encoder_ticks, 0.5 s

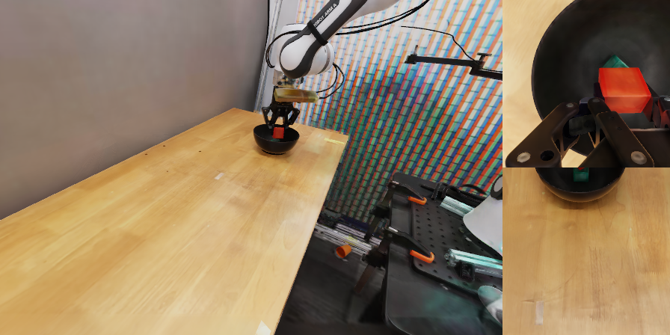R joints -12 37 0 -105 0 143 34, 633 -138 66, 1 0 -100, 74 67 1, 39. Camera 305 633 406, 41 -75 -52, -85 -52 9
1908,2470,2048,854,2052,3670,2435,39

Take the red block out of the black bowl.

1970,2264,1995,561,2086,3746,2746,0
